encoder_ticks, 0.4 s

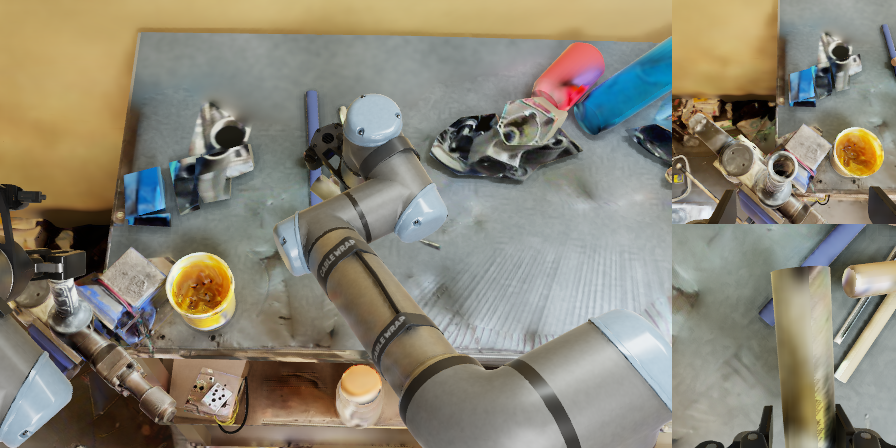R joints -62 -111 -99 -60 91 -19, 587 -81 106, 1 3 -100, 73 -68 -1, 43. L joints -44 -54 -110 -85 70 41, 377 317 421, 48 2 -88, 2 -100 -1, 88. Camera -7 -52 1349, 43 1 -90, 2 -100 0
1339,788,925,1369,3086,1826,43,1545,1439,793,1086,2849,2513,88

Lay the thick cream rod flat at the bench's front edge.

1495,925,695,1451,3073,2483,3,1545,1439,793,1086,2849,2513,88
